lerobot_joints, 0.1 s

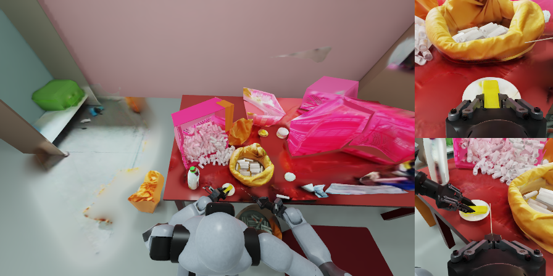R joints 51 -29 -113 118 43 -7 -36, 329 -291 111, 58 57 -58, 70 -71 0, 1. L joints 53 -68 23 -106 -24 36 -10, 415 -136 21, 56 -62 -55, -74 -67 0, 24. Camera -79 45 1294, 62 0 -78, 2 -100 2
{"right_j1.pos": 51.1, "right_j2.pos": -28.6, "right_j3.pos": -113.0, "right_j4.pos": 118.5, "right_j5.pos": 43.5, "right_j6.pos": -7.2, "right_j7.pos": -35.7, "right_grip.pos": 1, "left_j1.pos": 52.8, "left_j2.pos": -67.9, "left_j3.pos": 22.8, "left_j4.pos": -105.7, "left_j5.pos": -23.8, "left_j6.pos": 35.7, "left_j7.pos": -10.4, "left_grip.pos": 27}

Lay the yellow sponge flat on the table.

{"right_j1.pos": 51.1, "right_j2.pos": -28.6, "right_j3.pos": -113.0, "right_j4.pos": 118.5, "right_j5.pos": 43.5, "right_j6.pos": -7.2, "right_j7.pos": -35.7, "right_grip.pos": 0, "left_j1.pos": 52.8, "left_j2.pos": -67.8, "left_j3.pos": 22.5, "left_j4.pos": -106.5, "left_j5.pos": -23.9, "left_j6.pos": 36.5, "left_j7.pos": -10.5, "left_grip.pos": 20}
